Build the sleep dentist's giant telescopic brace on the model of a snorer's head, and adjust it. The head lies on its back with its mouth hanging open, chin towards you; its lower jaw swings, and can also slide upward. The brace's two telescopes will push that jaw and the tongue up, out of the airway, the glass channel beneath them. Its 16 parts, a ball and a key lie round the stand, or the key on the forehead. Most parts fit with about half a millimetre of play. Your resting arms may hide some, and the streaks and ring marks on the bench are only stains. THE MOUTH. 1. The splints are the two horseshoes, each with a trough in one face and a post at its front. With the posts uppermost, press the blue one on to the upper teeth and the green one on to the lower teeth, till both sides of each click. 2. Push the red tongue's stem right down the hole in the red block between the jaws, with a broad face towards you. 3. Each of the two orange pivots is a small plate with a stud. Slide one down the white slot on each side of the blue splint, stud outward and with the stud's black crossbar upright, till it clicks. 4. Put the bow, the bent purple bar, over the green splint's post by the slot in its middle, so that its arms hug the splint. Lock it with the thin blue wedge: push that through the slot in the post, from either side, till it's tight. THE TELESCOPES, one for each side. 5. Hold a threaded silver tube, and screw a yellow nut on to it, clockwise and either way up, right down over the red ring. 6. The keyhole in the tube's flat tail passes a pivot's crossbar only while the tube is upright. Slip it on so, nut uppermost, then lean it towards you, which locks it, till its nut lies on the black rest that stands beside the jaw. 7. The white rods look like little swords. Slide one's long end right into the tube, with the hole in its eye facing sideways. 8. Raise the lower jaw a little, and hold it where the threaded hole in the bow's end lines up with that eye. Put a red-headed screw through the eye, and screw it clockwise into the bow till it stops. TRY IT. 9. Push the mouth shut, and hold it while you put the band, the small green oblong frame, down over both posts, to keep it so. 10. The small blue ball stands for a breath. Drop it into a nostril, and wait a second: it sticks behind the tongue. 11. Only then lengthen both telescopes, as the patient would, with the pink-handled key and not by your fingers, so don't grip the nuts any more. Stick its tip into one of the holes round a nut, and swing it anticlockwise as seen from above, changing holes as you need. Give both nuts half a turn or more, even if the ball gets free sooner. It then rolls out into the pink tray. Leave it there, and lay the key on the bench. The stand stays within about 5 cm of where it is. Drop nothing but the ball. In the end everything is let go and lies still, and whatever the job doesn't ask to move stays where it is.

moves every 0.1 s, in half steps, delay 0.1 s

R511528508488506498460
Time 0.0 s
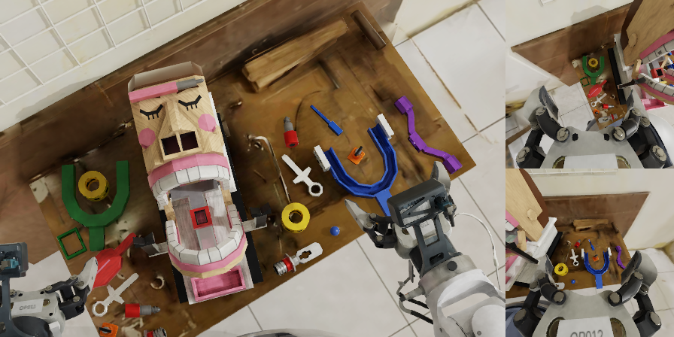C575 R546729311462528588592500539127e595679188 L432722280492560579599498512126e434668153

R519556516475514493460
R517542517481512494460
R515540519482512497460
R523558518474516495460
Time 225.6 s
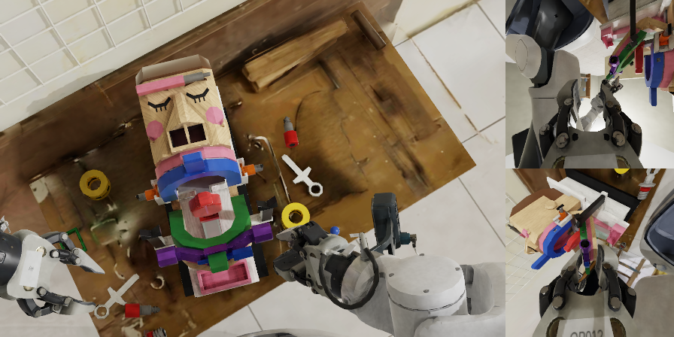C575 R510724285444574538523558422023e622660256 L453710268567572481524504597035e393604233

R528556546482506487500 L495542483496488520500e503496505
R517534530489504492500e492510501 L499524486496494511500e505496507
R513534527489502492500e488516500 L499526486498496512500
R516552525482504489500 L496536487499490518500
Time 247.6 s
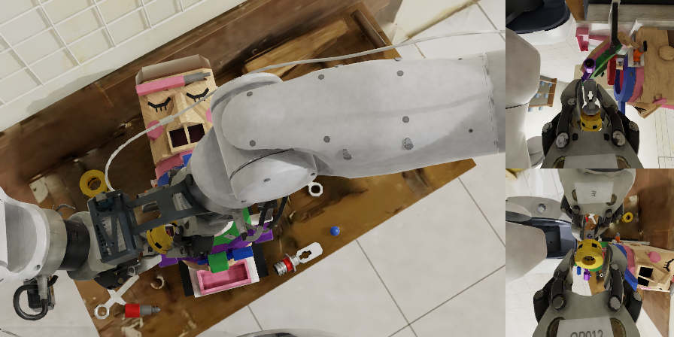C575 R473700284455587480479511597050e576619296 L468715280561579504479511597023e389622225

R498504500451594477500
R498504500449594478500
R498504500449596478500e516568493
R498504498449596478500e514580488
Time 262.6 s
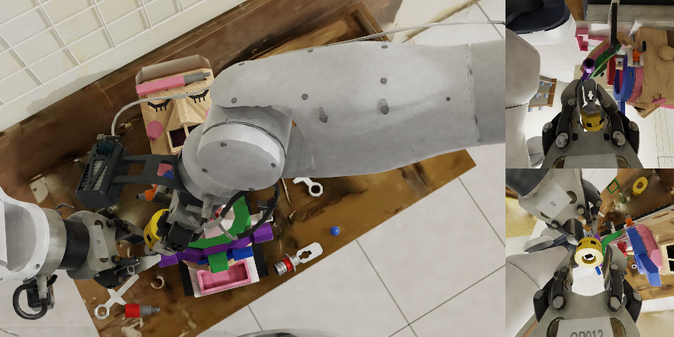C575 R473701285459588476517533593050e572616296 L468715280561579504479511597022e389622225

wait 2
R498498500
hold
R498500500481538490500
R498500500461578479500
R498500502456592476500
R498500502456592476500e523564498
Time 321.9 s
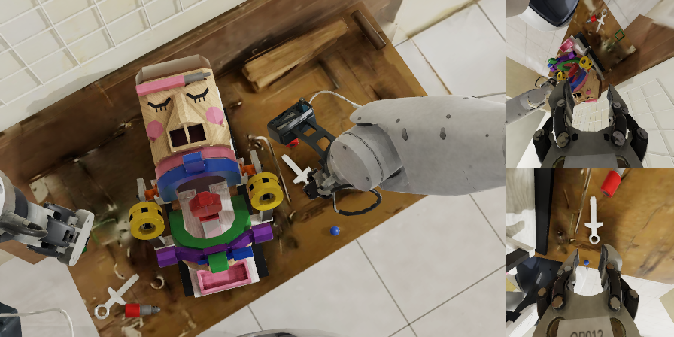C575 R526764315479598505577513562035e586643291 L448684281520598502407518533062e391591223

R508510499510494488500
R509512498511490486500
R509512498510492488500
R506506501505496493500
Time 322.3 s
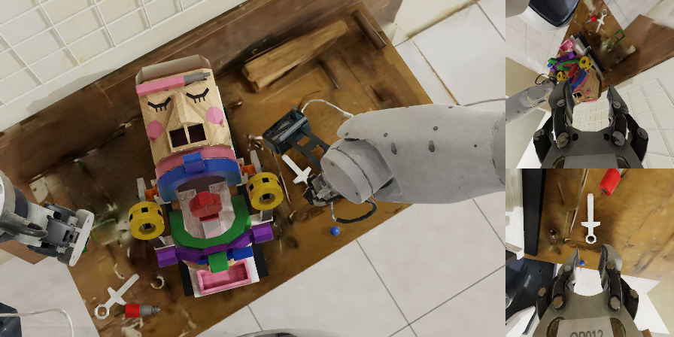C575 R527766316487598511575503566035e584644291 L448684281520598502407518533062e391591223

hold
hold
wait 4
R497518504
R495532505
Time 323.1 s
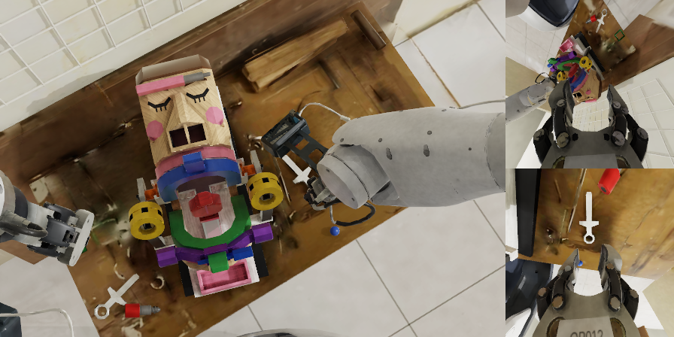C575 R527767316489599513574500567035e582644291 L448684281520598502407518533062e391591223

R494536499
R496524499
R496520499
R496518501
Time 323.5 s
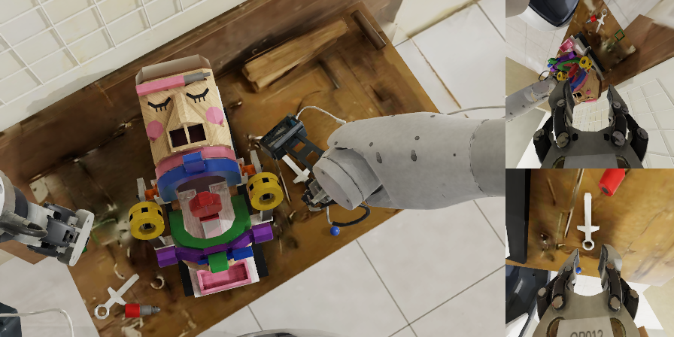C575 R527773317489599513574499567035e579648290 L448684281520598502407518533062e391591223

R496518499
R496516501
R496516501
R494514499
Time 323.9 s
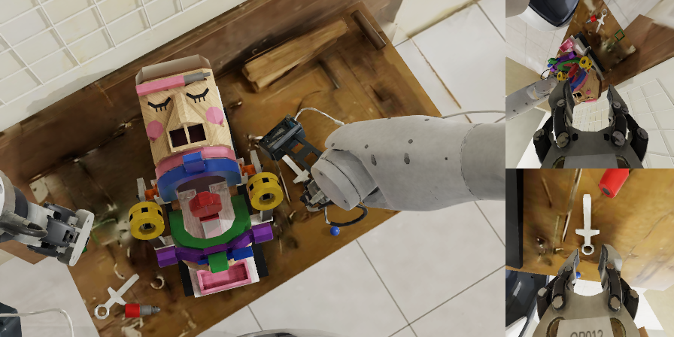C575 R526776317489599513574500567035e577650290 L448684281520598502407518533062e391591223

R496512499
R496506497
hold
hold
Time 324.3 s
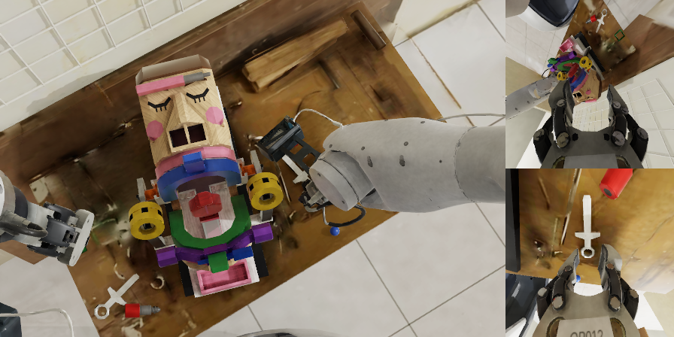C575 R526778317489599513574500567035e576652289 L448684281520598502407518533062e391591223

hold
hold
hold
hold
hold
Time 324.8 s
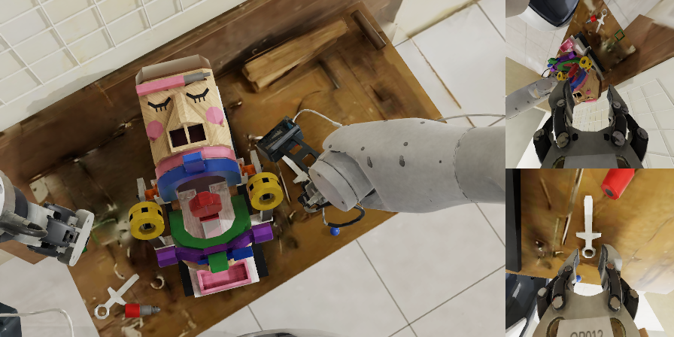C575 R526778317489599513574500567035e576652289 L448684281520598502407518533062e391591223

R500500500502502500473
R500500500502502500473
R502500500500500500483
R502500502500500498488
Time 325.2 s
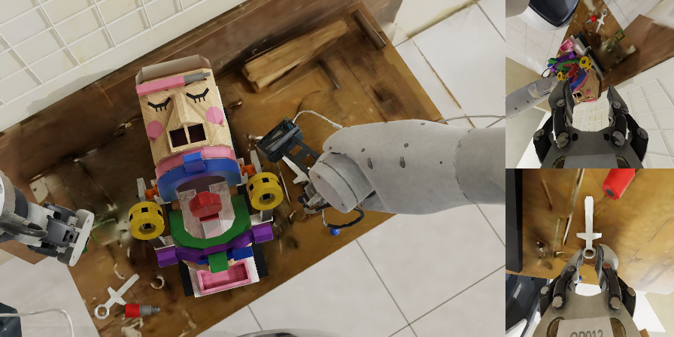C575 R526778317488598513574500567022e576652289 L448684281520598502407518533062e391591223

R502500502500500498488
R502500502500500500488
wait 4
R505468497
R509434494
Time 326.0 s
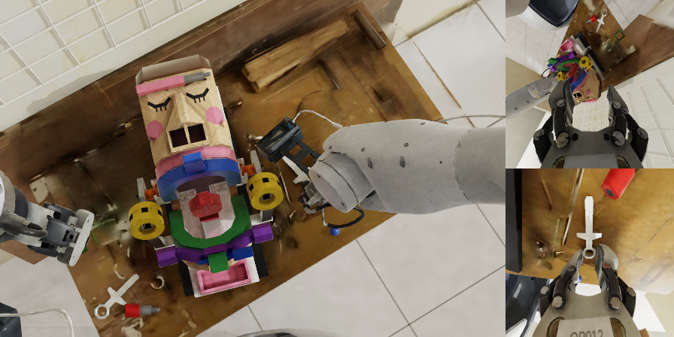C575 R526777316488598513574500567022e578651289 L448684281520598502407518533062e391591223

R517418485493506507490
R521418473485510516490
R522434469480514523490
R512444468479514527490e586482475
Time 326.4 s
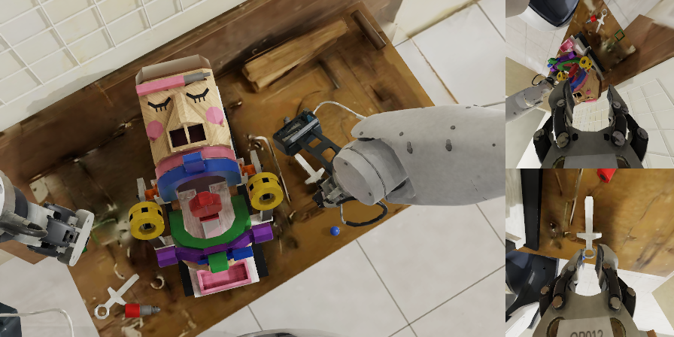C575 R530763312482598506577510562022e590642290 L448684281520598502407518533062e391591223

R506454469477516524490e574494471
R498458469477516526490
R492460468477516526490
R496462469477516524490
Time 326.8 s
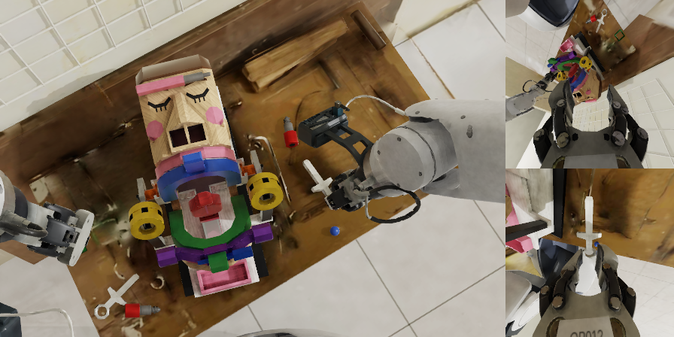C575 R531754306464593493580534550022e604639285 L448684281520598502407518533062e391591223

R494462468477516524490
R494462468477516524490
R494464468477516524490
R493464470477514524490
